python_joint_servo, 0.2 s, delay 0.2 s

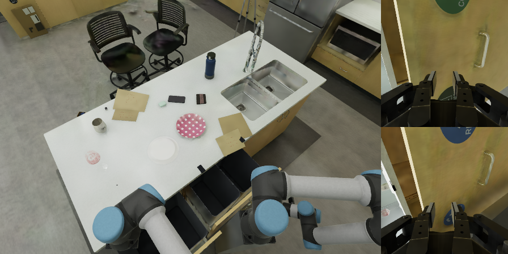R joints -280 -11 119 -140 -77 -65, 162 -478 -36, 36 77 -52, -48 -33 -82, 26. L joints -324 -10 87 -112 -99 -89, -234 11 -63, 56 61 -56, -47 -33 -82, 26. Camera -127 4 1338, 55 -2 -84, -4 -100 0
right.servo_j([-4.880, -0.196, 2.073, -2.441, -1.336, -1.135])
right.gripper.move(0.026)
left.servo_j([-5.649, -0.172, 1.526, -1.962, -1.726, -1.557])
left.gripper.move(0.026)

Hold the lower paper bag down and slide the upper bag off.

right.servo_j([-4.881, -0.198, 2.076, -2.439, -1.338, -1.137])
left.servo_j([-5.624, -0.258, 1.626, -1.973, -1.665, -1.559])
